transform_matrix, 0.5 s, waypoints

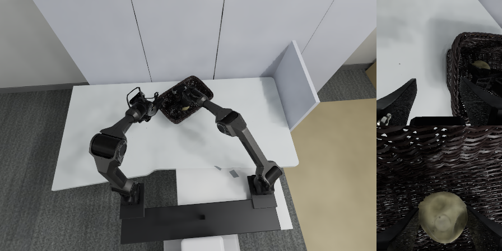R 481 33 23, 30 15 -94, 43 -90 0, 64. L 373 190 149, 42 -7 -91, 54 -78 31, 61. Camera -195 48 1072, 46 -3 -89, -7 -100 -1
right matrix: 0.852 0.430 0.298 0.481 0.404 -0.903 0.146 0.033 0.332 -0.004 -0.943 0.023; gripper: 0.064
left matrix: 0.728 0.544 0.418 0.373 0.622 -0.780 -0.069 0.190 0.289 0.310 -0.906 0.149; gripper: 0.061

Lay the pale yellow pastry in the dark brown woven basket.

right matrix: 0.852 0.430 0.299 0.481 0.404 -0.903 0.146 0.034 0.333 -0.004 -0.943 0.025; gripper: 0.078
left matrix: 0.726 0.546 0.418 0.373 0.624 -0.778 -0.068 0.190 0.288 0.310 -0.906 0.148; gripper: 0.060
